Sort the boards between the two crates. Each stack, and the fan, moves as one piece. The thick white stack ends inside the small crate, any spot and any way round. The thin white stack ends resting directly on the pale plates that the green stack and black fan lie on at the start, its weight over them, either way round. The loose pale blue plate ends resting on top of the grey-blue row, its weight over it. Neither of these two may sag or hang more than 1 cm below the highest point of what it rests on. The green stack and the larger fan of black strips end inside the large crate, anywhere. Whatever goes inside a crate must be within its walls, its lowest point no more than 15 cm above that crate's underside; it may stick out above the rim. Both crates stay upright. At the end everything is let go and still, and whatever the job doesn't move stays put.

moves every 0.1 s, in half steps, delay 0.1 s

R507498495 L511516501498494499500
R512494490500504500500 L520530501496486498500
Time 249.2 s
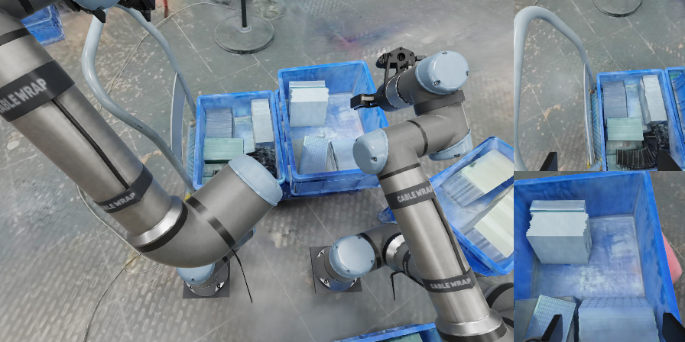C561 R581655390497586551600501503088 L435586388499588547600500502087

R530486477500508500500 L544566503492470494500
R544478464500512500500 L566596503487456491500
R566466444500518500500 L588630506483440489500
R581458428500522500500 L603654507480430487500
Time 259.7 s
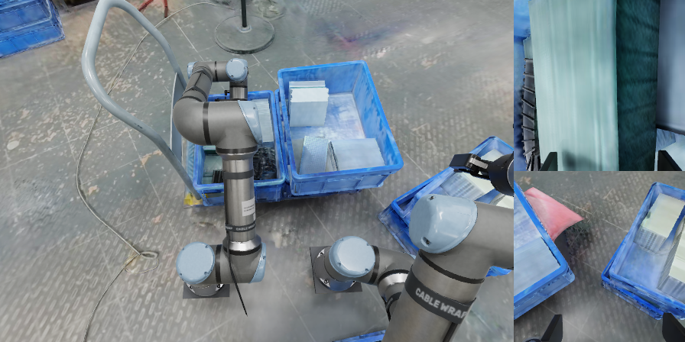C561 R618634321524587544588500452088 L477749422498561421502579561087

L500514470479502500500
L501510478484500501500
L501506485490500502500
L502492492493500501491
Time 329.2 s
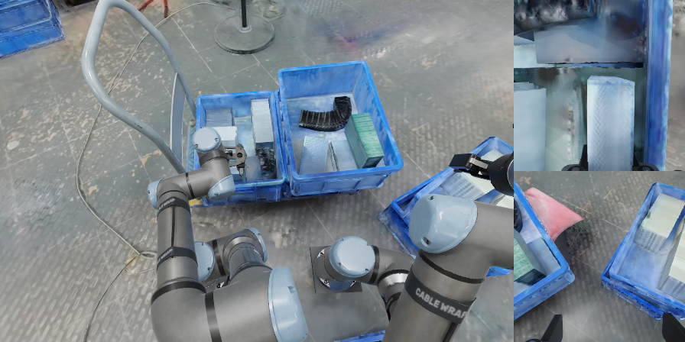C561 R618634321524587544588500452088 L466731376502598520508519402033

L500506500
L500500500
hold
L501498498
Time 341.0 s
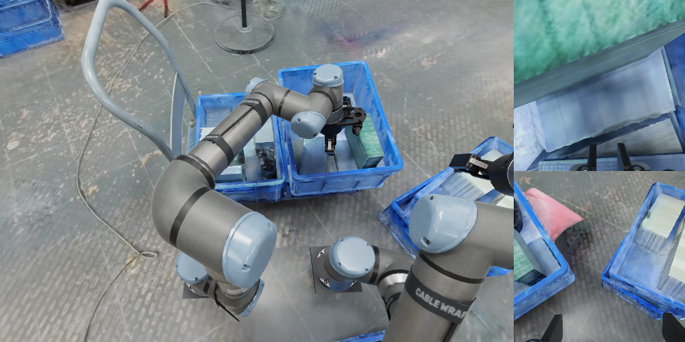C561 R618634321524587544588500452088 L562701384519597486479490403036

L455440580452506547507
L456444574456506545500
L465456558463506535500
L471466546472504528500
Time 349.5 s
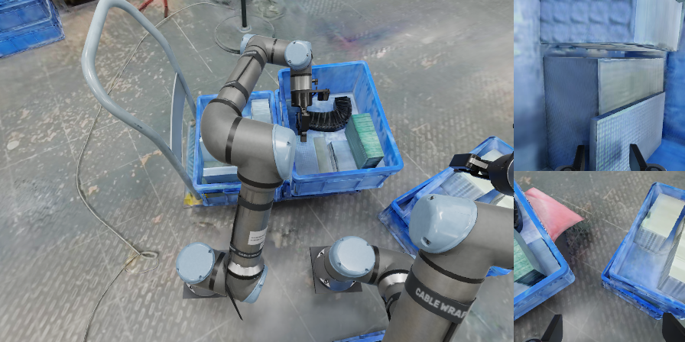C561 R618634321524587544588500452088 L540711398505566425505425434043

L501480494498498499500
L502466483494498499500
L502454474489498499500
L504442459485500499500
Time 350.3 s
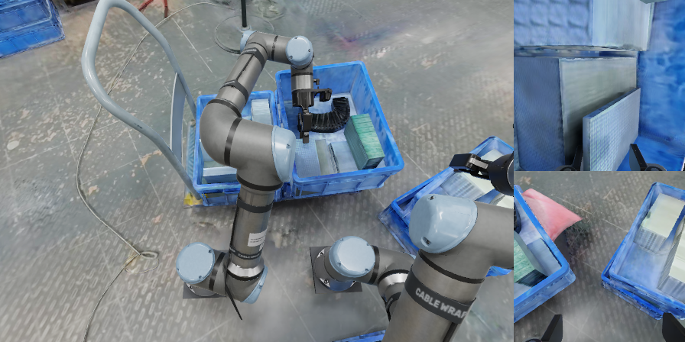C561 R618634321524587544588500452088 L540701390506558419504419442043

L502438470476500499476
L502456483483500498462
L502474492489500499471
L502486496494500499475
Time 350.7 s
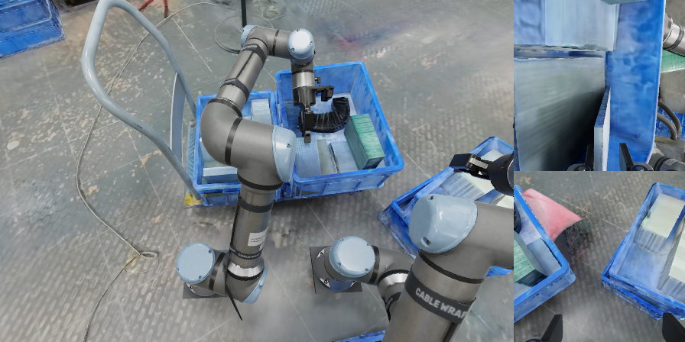C561 R618634321524587544588500452088 L541694386506551414503414449016

L500492500497500501480
L500496500500500500487
L499498502500500500492
L499500502500500500492
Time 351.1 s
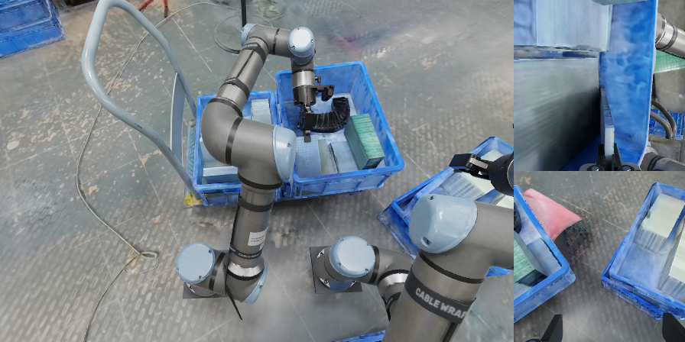C561 R618634321524587544588500452088 L541693386506550414503413450008

L499500502500500500492
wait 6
L504482505502494501492
L510462512506490501492
L513420518510478503492
L516384522514468503492
L509356521514458503492
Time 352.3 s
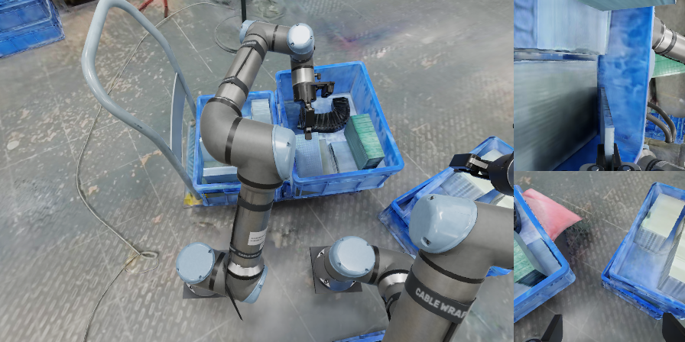C561 R618634321524587544588500452088 L542686388512553416508415448008

L504340518514450503492
L500348513511452501492
L497362510511454501492
L496390507506464501492
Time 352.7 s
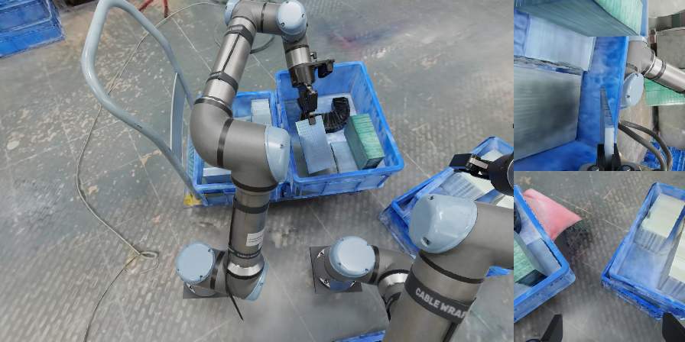C561 R618634321524587544588500452088 L542669390527557422519418446008

L495414504506472501492
L497442501504482500492
L498464499502490501492
L501478498502494501492
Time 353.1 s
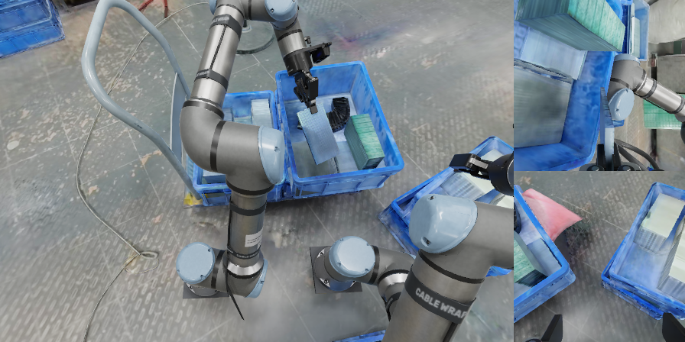C561 R618634321524587544588500452088 L541661391534558426524419447008

L501488498
L501492498
L501494498
L501494498
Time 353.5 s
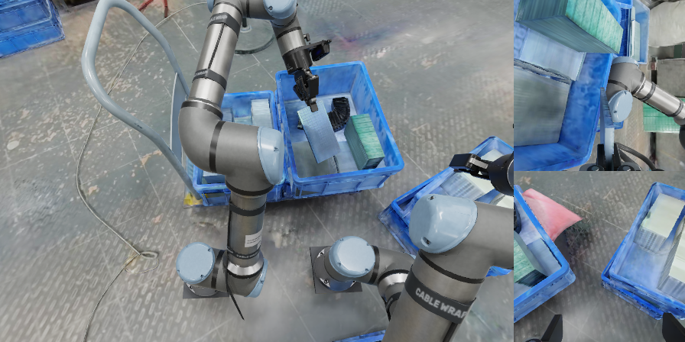C561 R618634321524587544588500452088 L541660391534559427525419447008

hold
hold
hold
hold
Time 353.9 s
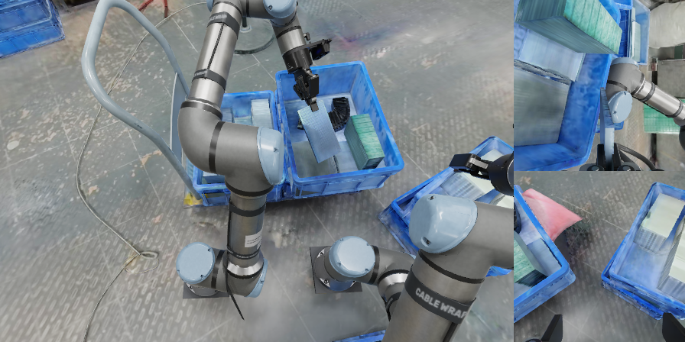C561 R618634321524587544588500452088 L542660391534559427525419447008

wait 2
L480498503502504501492
L459494505504506502492
L411486514510512503492
L372478520513518505492
L332476536520524506492
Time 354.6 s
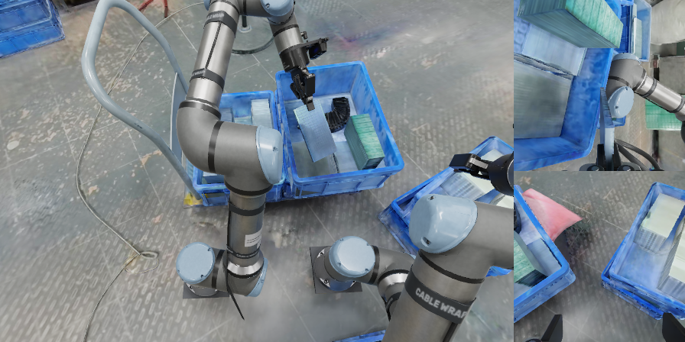C561 R618634321524587544588500452088 L533658392531562427524421443008

L307478549525528509492
L293490567529530509492
L286500579533532511492
L294520599536530510492
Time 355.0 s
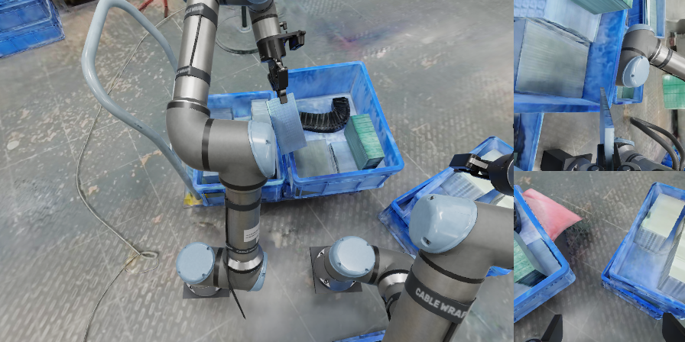C561 R618634321524587544588500452088 L512656398521569431519428434008

L301538616536528510492
L323564635534522509492
L342586649532518508492
L359602661530514507492
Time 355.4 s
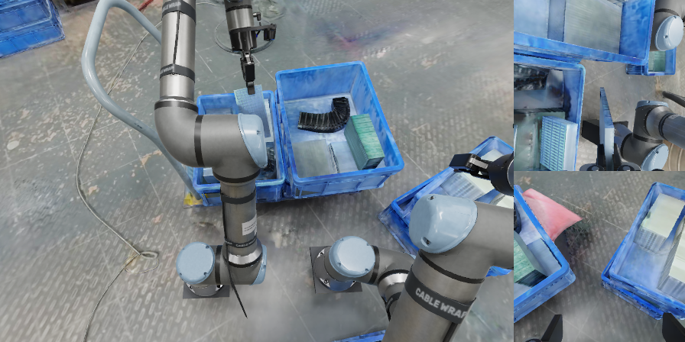C561 R618634321524587544588500452088 L490661412512580441514439422008

L371612667528510506492
L378620671527508505492
L383622671527508505492
L384632663525508504492
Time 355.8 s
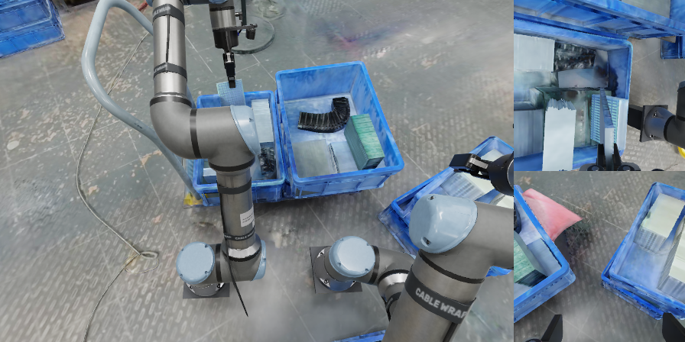C561 R618634321524587544588500452088 L474674432507586450512450414008

L385642654522508505492
L397656597509508505492
L410670545497508505492
L435668495490506506492
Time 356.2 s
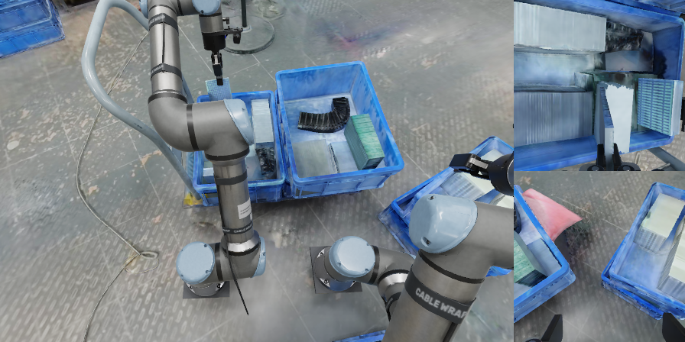C561 R618634321524587544588500452088 L460694448504590456510456411008

L455662461488504505492
L474638450491502504492
L485614447
L493588453
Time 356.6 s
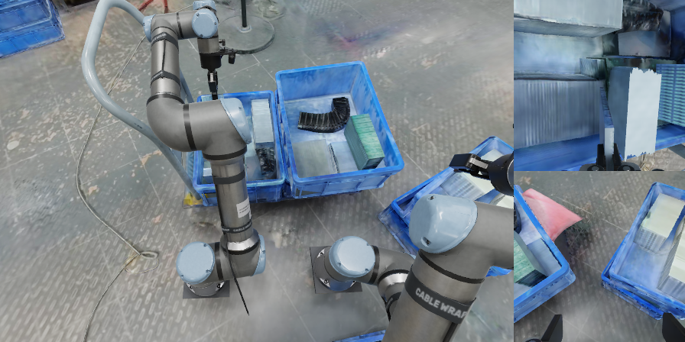C561 R618634321524587544588500452088 L456710444502588453509453412008

L496572461
L498556470
L500546475
L500532482500500500514
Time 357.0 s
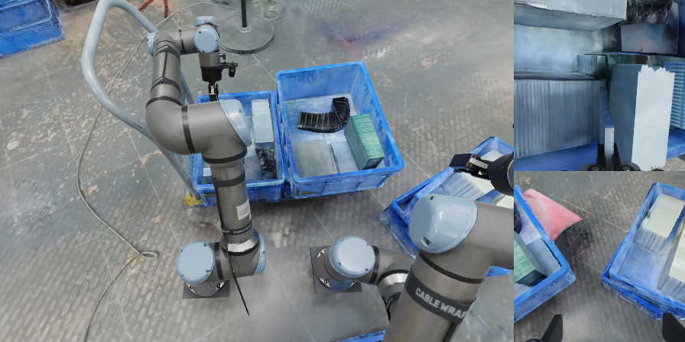C561 R618634321524587544588500452088 L456718439501588452509452413008

L499520488500500500510
L499512493500500500510
L497506496500500500510
L498504499500500500509
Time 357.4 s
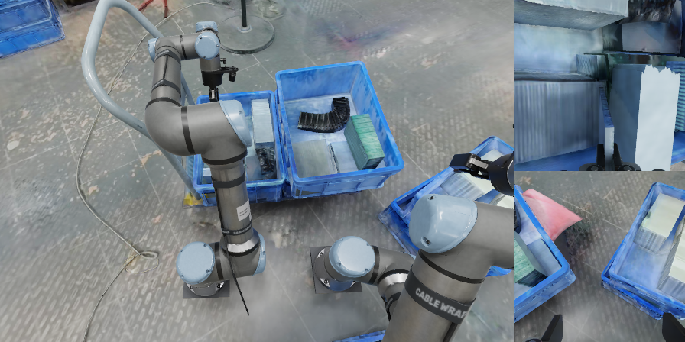C561 R618634321524587544588500452088 L456720438502588452509452413019

hold
hold
hold
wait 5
L502516510504500497520
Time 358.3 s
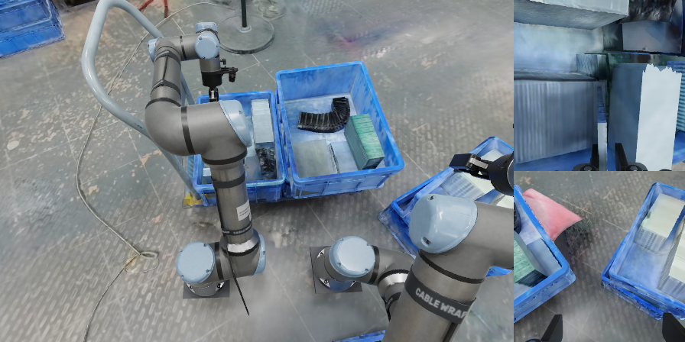C561 R618634321524587544588500452088 L456720438501588452509452413017

L504530522506498494520
L503558533510498494540
L502582539512498495540
L501598537514498496540
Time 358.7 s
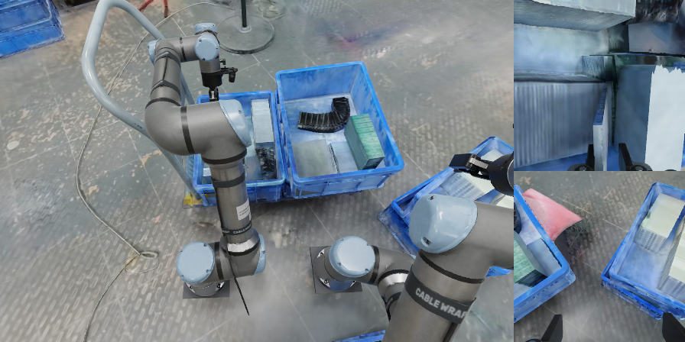C561 R618634321524587544588500452088 L456724441503589455509455411037

L500604534516498499540
L499602531518498500536
L498596529520500501522
L499586527520500501520
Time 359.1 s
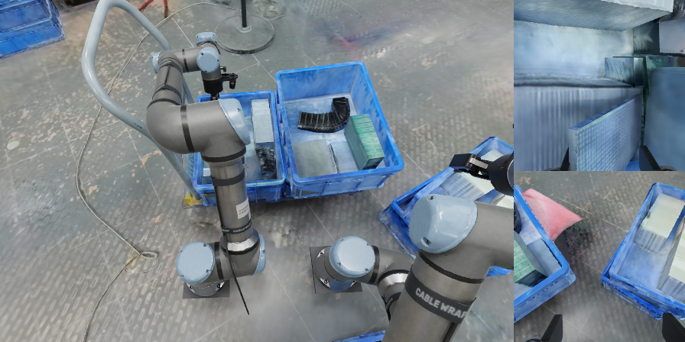C561 R618634321524587544588500452088 L456736445504592462509461408069

L499578524520500501511
L499570520518500500500
L501562516515500501500
L500558513513500500500
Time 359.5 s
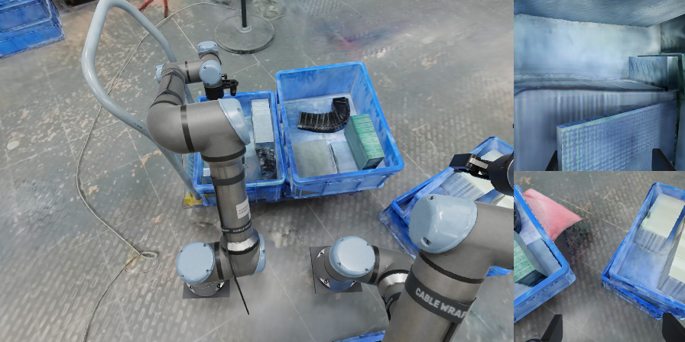C561 R618634321524587544588500452088 L456746448503595470510470405080

L501554512513500500500
L501548512513500500500
L501540512513500500500
L501530512515500501500
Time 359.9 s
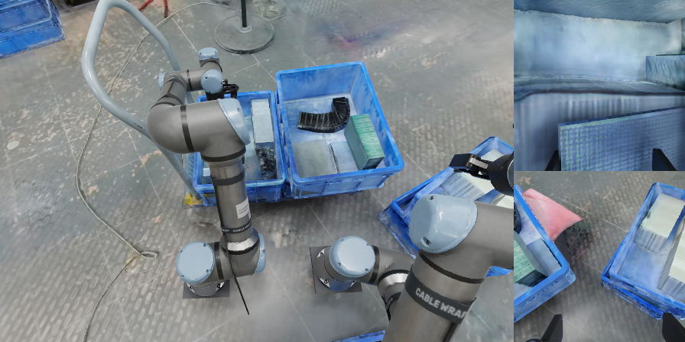C561 R618634321524587544588500452088 L456751449503597475510474404080

L501522512515500501500
L500514513517500502500
L500508513517500502500
L500506513517500502500
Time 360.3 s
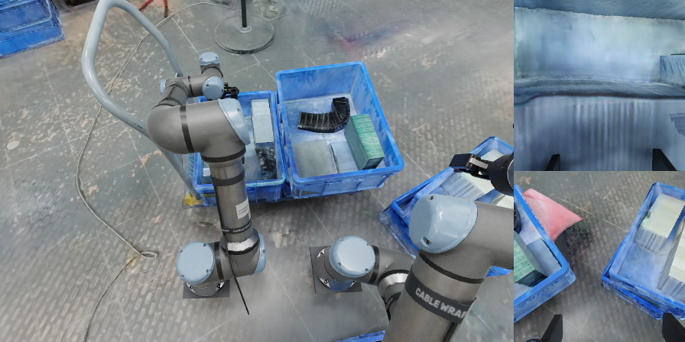C561 R618634321524587544588500452088 L456754451502598481510481402080

L500504513515500501500
L500502509512500499500
L499500506509500500500
hold
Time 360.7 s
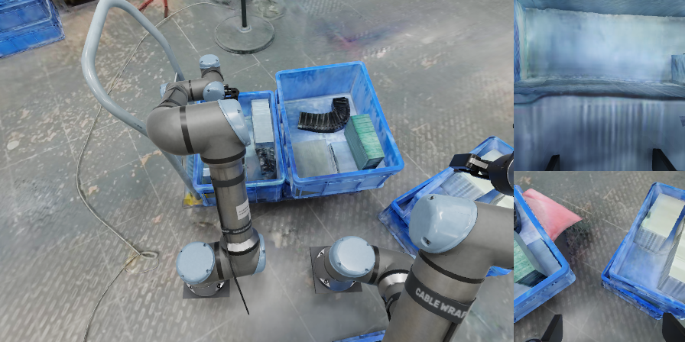C561 R618634321524587544588500452088 L455755452501599487510487401080

hold
hold
hold
hold
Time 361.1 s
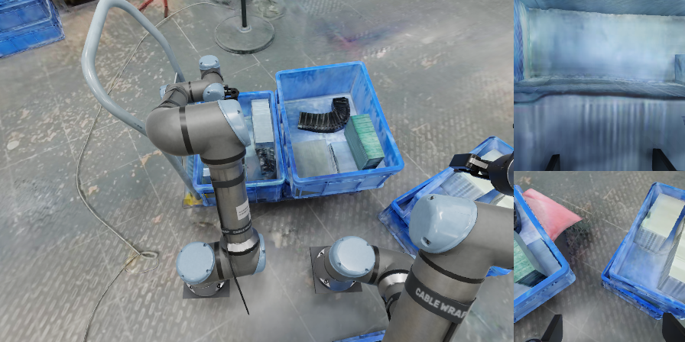C561 R618634321524587544588500452088 L455755452501599488510488401080

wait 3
L500482500
L499464502
L502426496500500500507
L505394491502500501507
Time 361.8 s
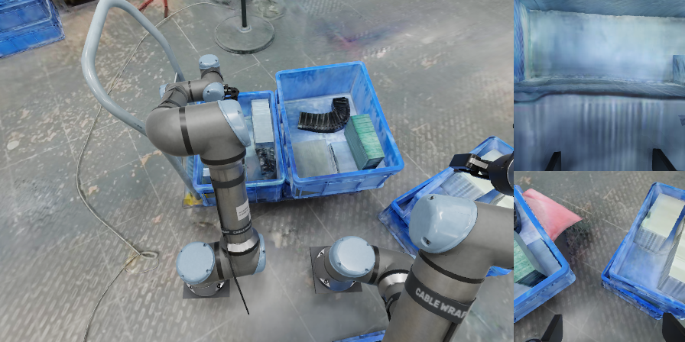C561 R618634321524587544588500452088 L455752452501599488510488401080

L515362467506500501507
L525338443509500500507
L536324419512500502505
L542318403515500501500
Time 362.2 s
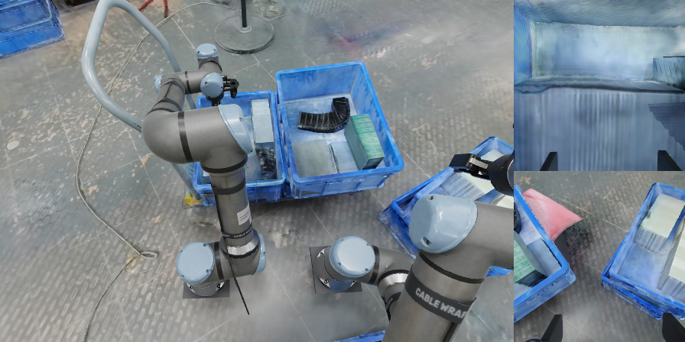C561 R618634321524587544588500452088 L457732447501600491510491401087

L545314393517500502500
L547312389517500502500
L548314387517500502500
L548316387517500502500
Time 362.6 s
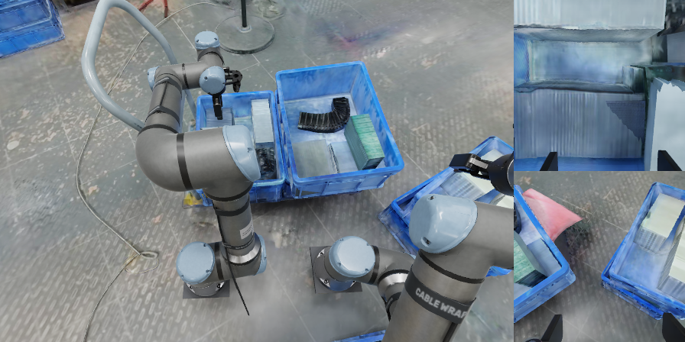C561 R618634321524587544588500452088 L462712436500600498510498401087

L544330395515500501500
L542344403515500501500
L537366418513500500500
L531386428511500501500
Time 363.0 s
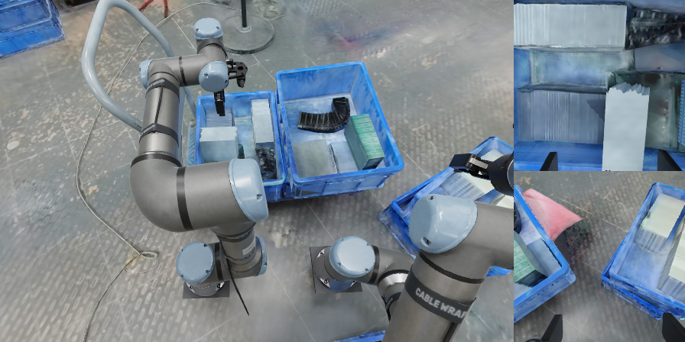C561 R618634321524587544588500452088 L468690422499600505510505401087

L524414445509500500500
L519434460506500501500
L511456474
L507474486
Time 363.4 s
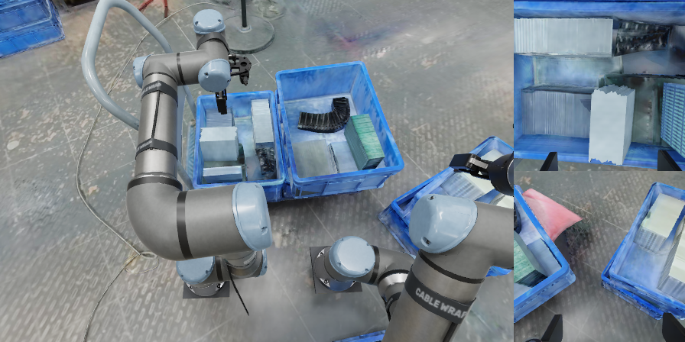C561 R618634321524587544588500452088 L470682417499600508510508401087

L504486493
L504494497
L503496499
hold
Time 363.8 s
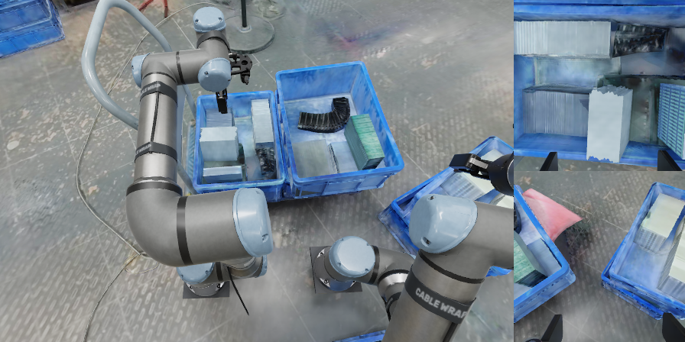C561 R618634321524587544588500452088 L470680416499600508510508401087

hold
hold
hold
hold
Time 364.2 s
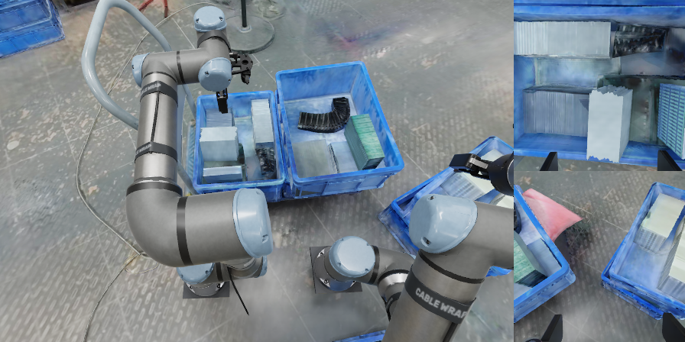C561 R618634321524587544588500452088 L471680416499600508510508401087

hold
hold
hold
hold
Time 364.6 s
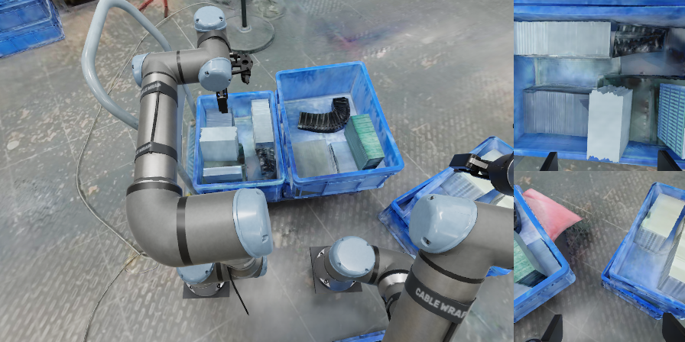C561 R618634321524587544588500452088 L471680416499600508510508401087

hold
hold
hold
hold
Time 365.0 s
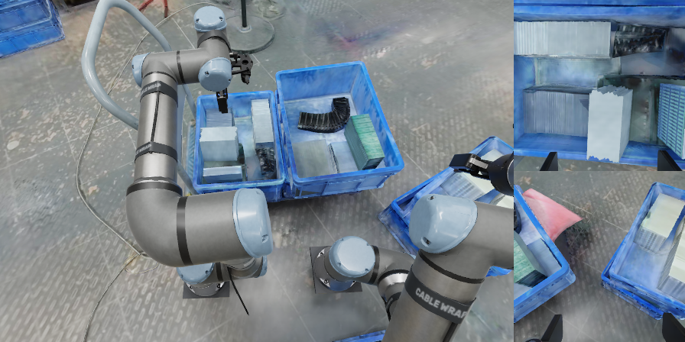C561 R618634321524587544588500452088 L471680416499600508510508401087

done
